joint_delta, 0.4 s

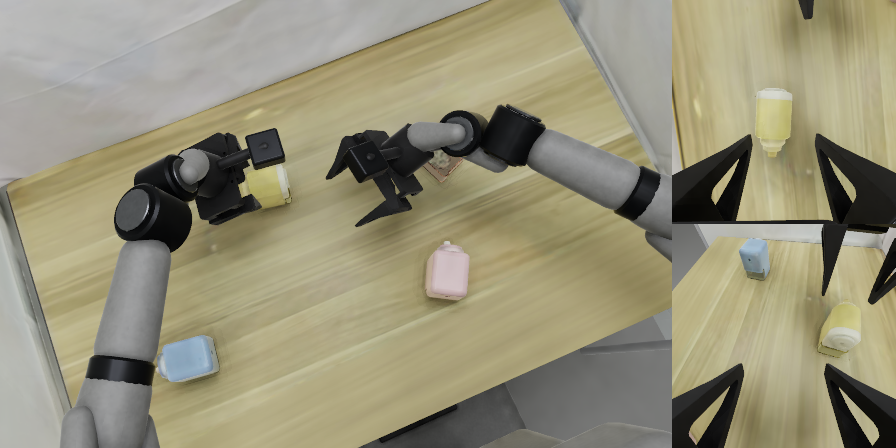R joints -20 41 -36 -113 9 17 -63, 413 21 111, -11 80 -58, 99 14 1, 79. L joints -35 47 -37 -100 -5 19 -75, 487 147 106, -4 -42 -91, -99 10 0, 63. Camera 197 131 945, 22 -9 -97, -39 -92 0

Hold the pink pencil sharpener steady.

R462566491487490396359501 L524591518399591596573501
